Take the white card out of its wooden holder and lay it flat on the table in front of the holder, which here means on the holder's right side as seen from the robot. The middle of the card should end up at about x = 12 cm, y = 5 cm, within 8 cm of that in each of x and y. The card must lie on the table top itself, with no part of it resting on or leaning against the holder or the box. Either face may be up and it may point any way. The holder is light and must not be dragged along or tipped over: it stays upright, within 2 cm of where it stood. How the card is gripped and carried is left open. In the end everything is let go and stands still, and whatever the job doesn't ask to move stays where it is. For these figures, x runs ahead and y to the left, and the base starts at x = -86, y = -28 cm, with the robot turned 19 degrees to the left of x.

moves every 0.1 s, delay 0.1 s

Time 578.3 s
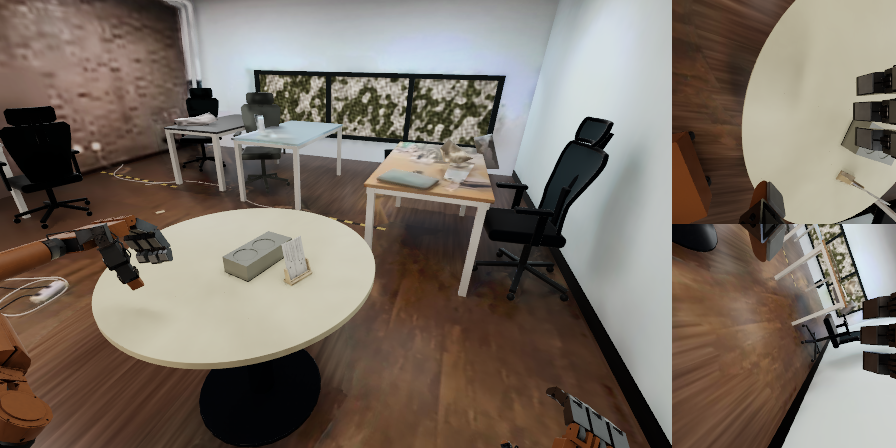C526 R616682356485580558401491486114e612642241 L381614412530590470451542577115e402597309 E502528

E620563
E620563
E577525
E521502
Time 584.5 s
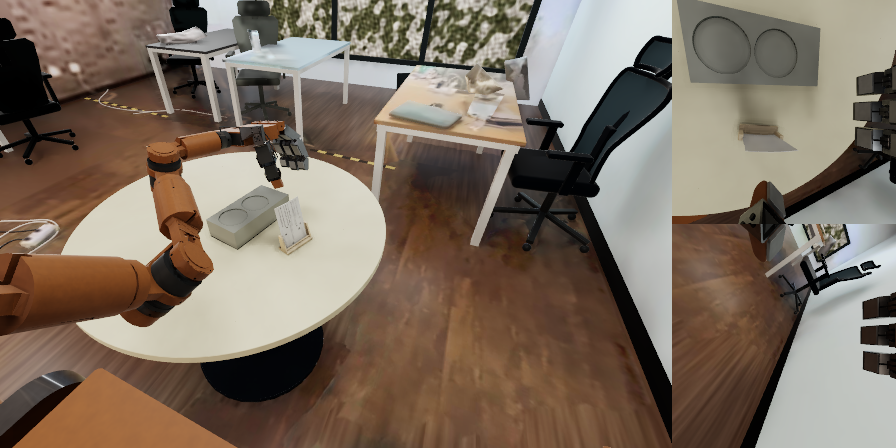C538 R655679298510580559404491528114e605638194 L465610446515590460487542590115e442594343 E524539

L510517499500501500500
L511523498
L507518498e496511494
L504511498500501500500e493509496
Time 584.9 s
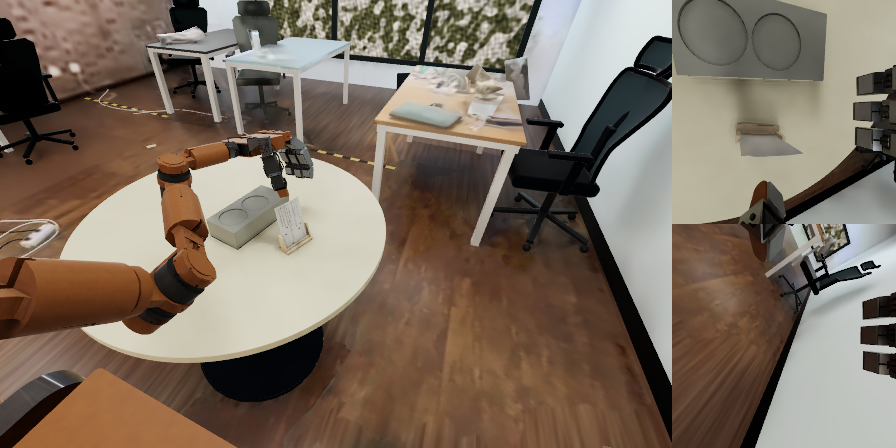C538 R655679298510580559404491528114e605638194 L469618445514590460488542590115e443597341 E524539

L501506499
hold
hold
hold
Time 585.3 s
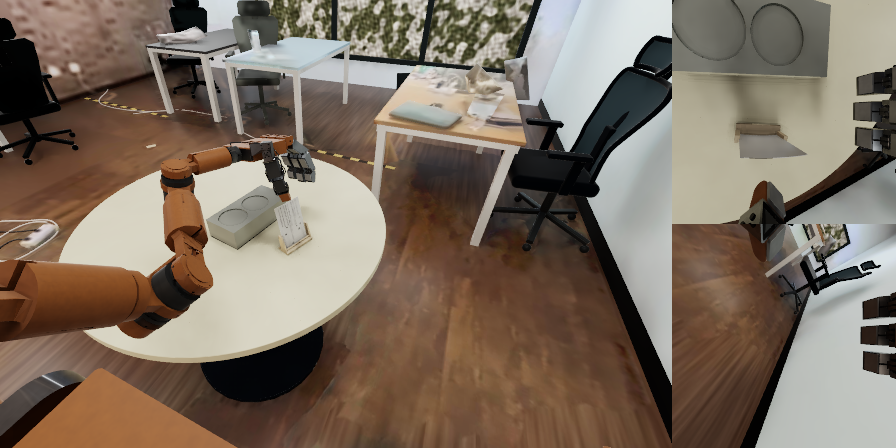C538 R655679298510580559404491528114e605638194 L470620445514590460489542590115e442599340 E524539

hold
L501505499
L501510498
L502518497
L503523496
L504522496
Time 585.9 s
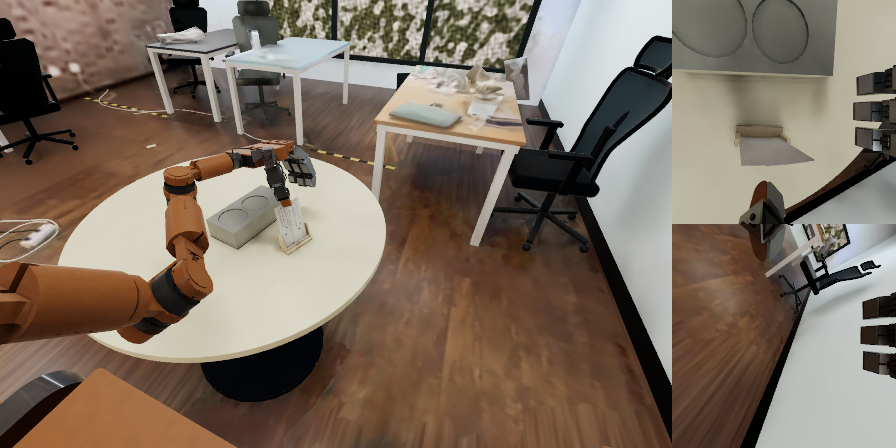C538 R655679298510580559404491528114e605638194 L470626444513591460489541590115e442601339 E524539

L504519497
L503513498499500500472
L502508498499500500472
L501504499500500500476e496505497
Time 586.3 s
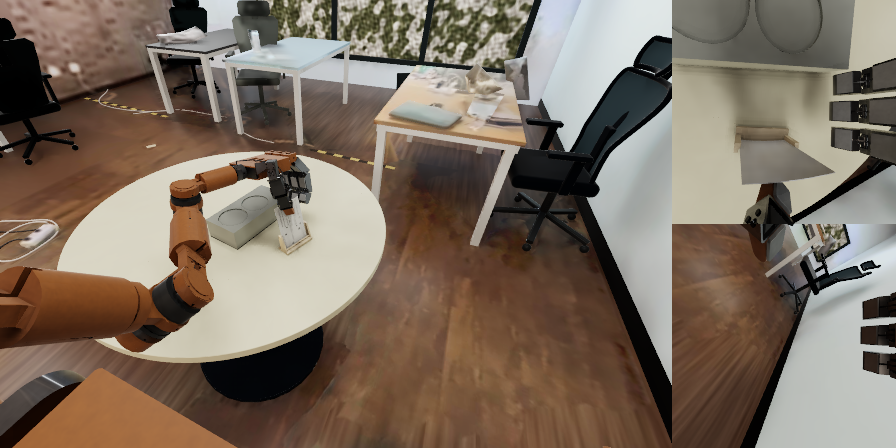C538 R655679298510580559404491528114e605638194 L471633443513590459489542590084e442603337 E524539

L500501500500500500469e496504498
L501499498501502499485
L504498497501504499478
L504498497500504499490
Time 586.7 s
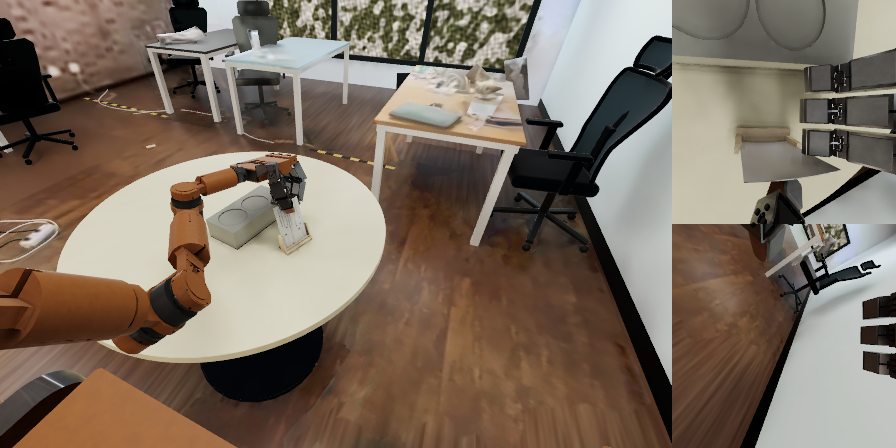C538 R655679298510580559404491528114e605638194 L472634442514590460490542590034e441605337 E524539

L503498498501504499486
L502499499
hold
hold
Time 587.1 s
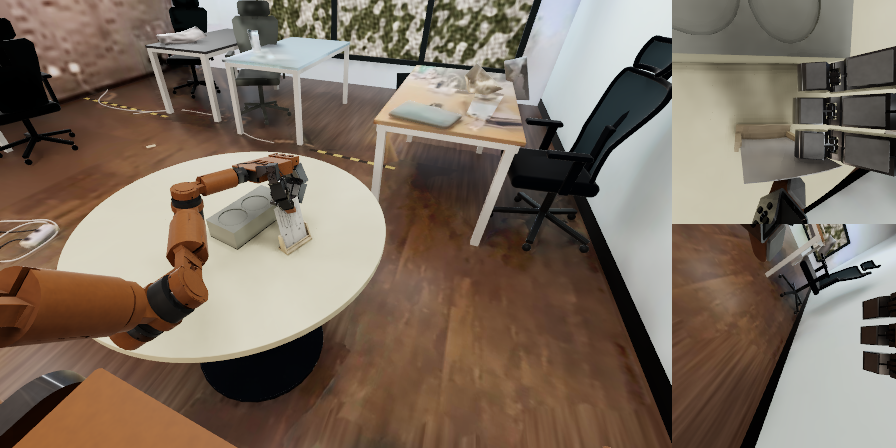C538 R655679298510580559404491528114e605638194 L473634441512591460495541591021e440604338 E524539

hold
L500499500500500501495
L500499500500500501495
L501499501500500500494
L502499502500500500493
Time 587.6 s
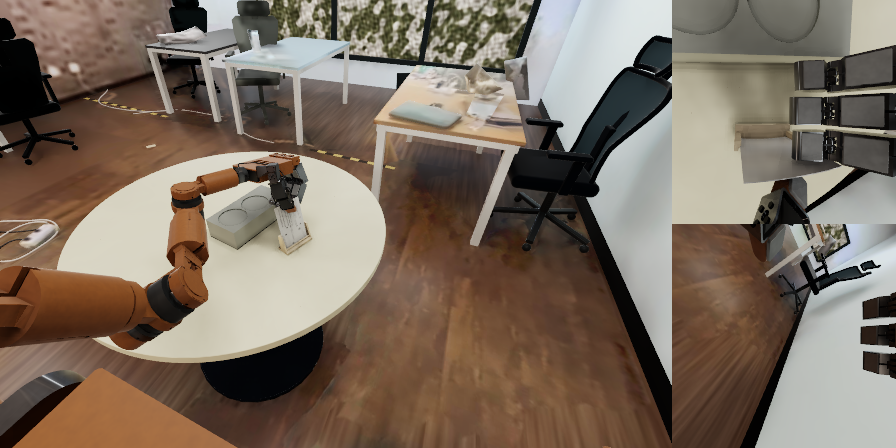C538 R655679298510580559404491528114e605638194 L473634441512591460495541591008e440604338 E524539

L503499503
L503500503500500500496
L501496503
L499491502
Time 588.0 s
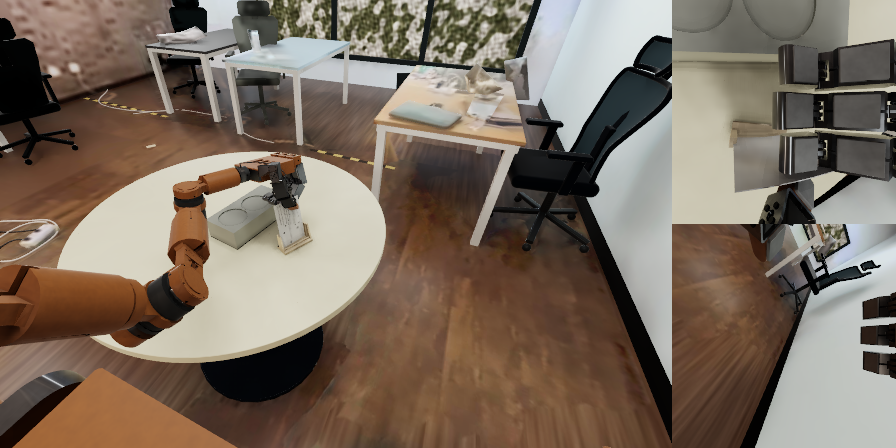C538 R655679298510580559404491528114e605638194 L474634442512591460495541591000e440603338 E524539

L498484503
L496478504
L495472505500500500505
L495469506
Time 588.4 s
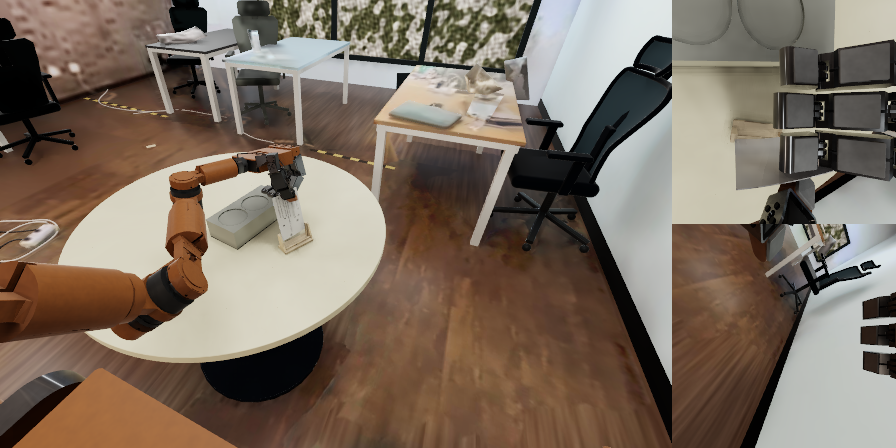C538 R655679298510580559404491528114e605638194 L473625444513590459495542591000e439600341 E524539

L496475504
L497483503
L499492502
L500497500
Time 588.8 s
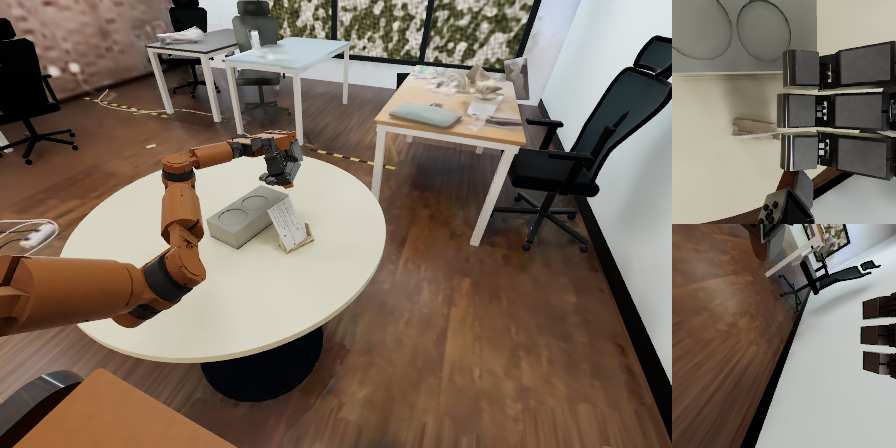C538 R655679298510580559404491528114e605638194 L472617446513591460495541591000e438597343 E524539

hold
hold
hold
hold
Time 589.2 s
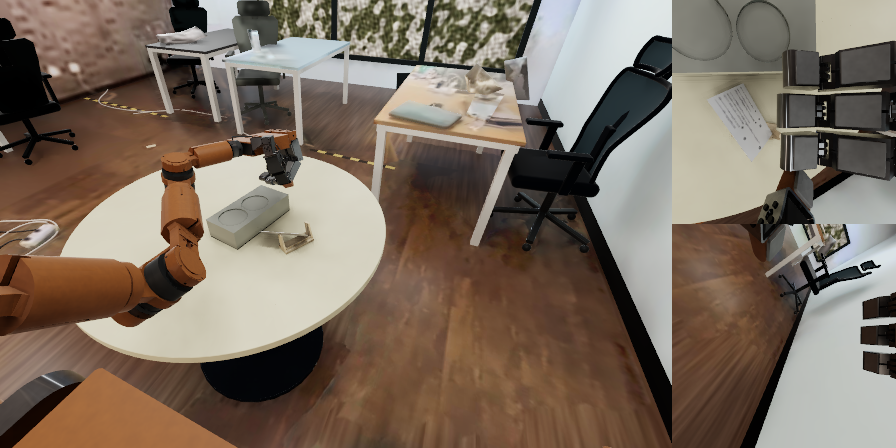C538 R655679298510580559404491528114e605638194 L472617446513591460495541591000e438597343 E524539

hold
B505503496
B508506492
B512510488
B513512486
B514513484
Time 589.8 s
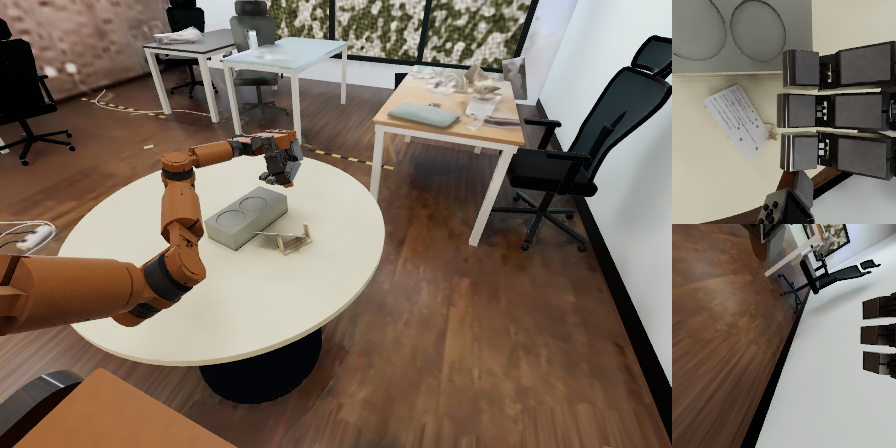C538 R655679298510580559404491528114e605638194 L472617446513591460495541591000e438597343 E524539

B513513483
B513513483
B513513483
B513514483
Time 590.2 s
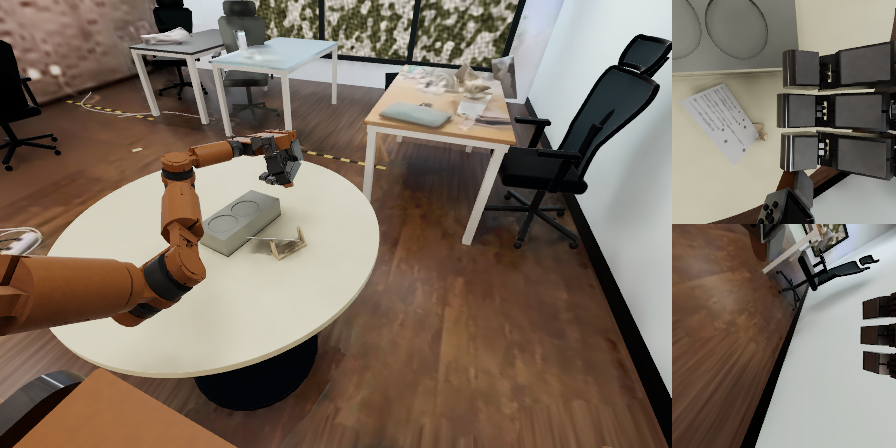C538 R655679298510580559404491528114e605638194 L472617446513591460495541591000e438597343 E524539

B513514483
B513514483
B513513483
B510510487
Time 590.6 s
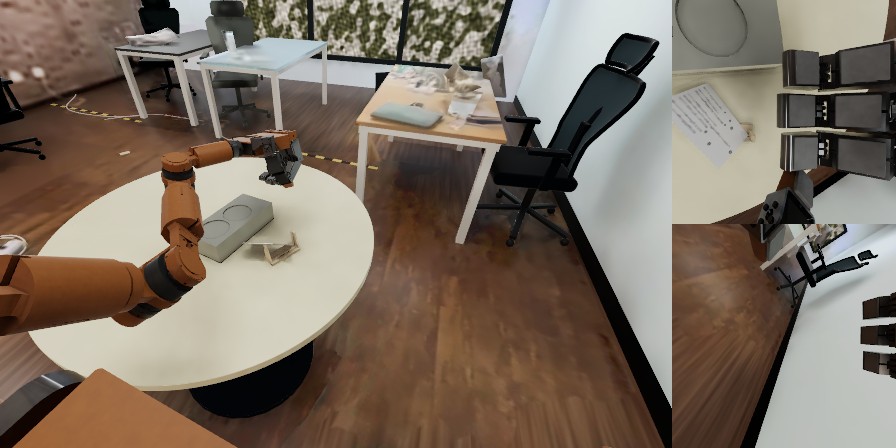C538 R655679298510580559404491528114e605638194 L472617446513591460495541591000e438597343 E524539

B507507491
B503504494
hold
hold
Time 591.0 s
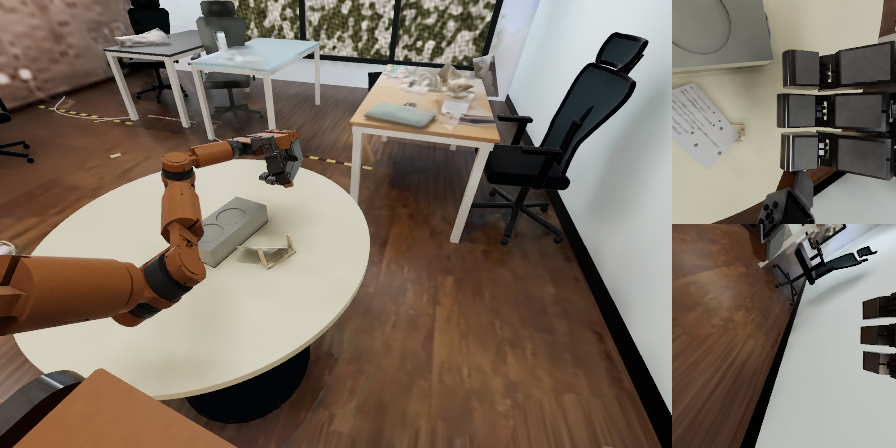C538 R655679298510580559404491528114e605638194 L472617446513591460495541591000e438597343 E524539

hold
hold
L493500490503502500540
L486500480505503501540
L479502469507505503540
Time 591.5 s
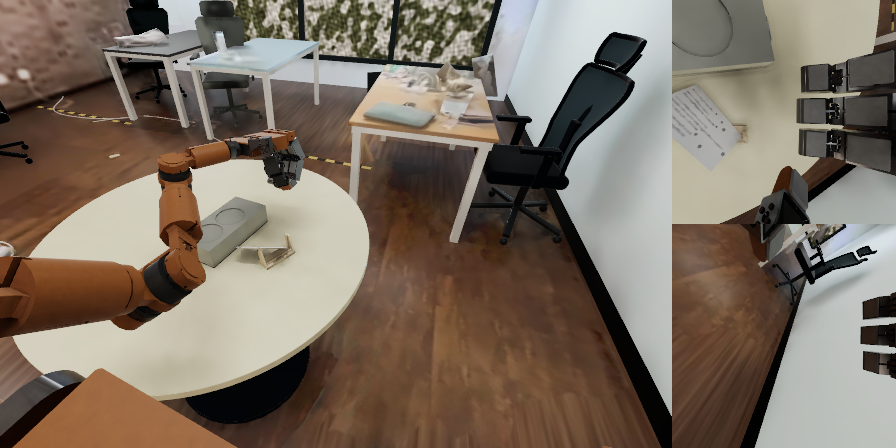C538 R655679298510580559404491528114e605638194 L470617443511592462496539592035e438599342 E524539

L475501462510507504540
L474500460512509504540
L473502459513510504537
L473503460516511504520
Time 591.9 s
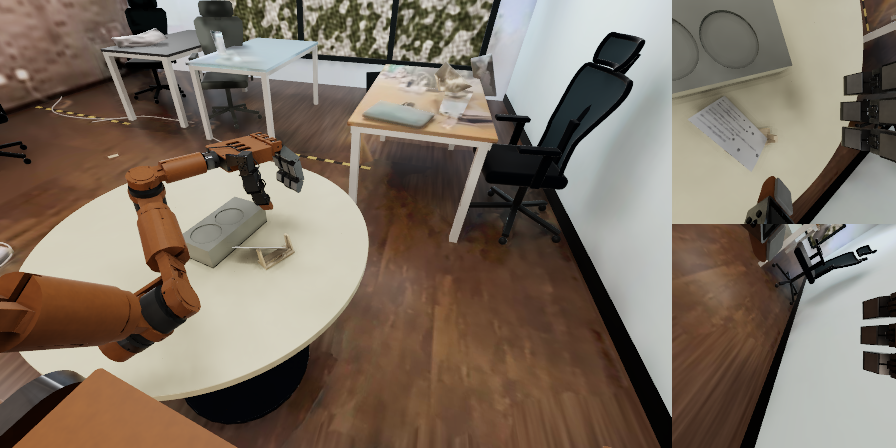C538 R655679298510580559404491528114e605638194 L460617427503597476506524597103e435610335 E524539

L474504461518512505500
L478507466519513506500
L480509471520514506500e470521482
L485513479520514506500e468518484
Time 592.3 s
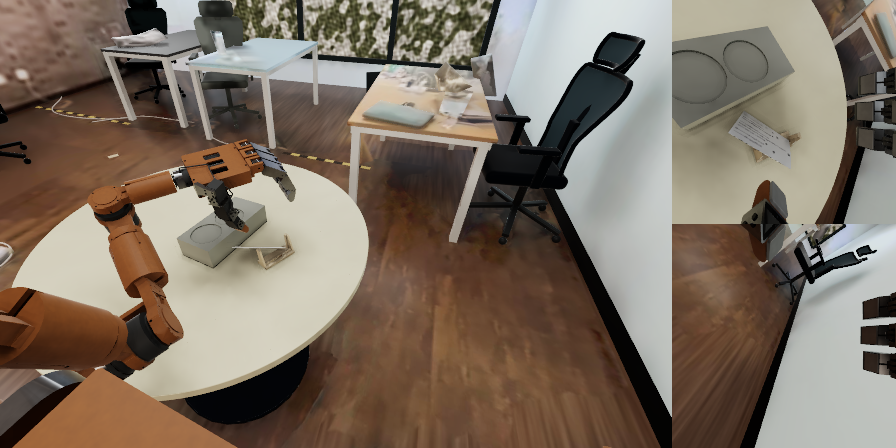C538 R655679298510580559404491528114e605638194 L448619411492599508525494597115e426619327 E524539

L488517485520514507500
L493521492520514506500
L496526497520515506500
L499530501518514506500
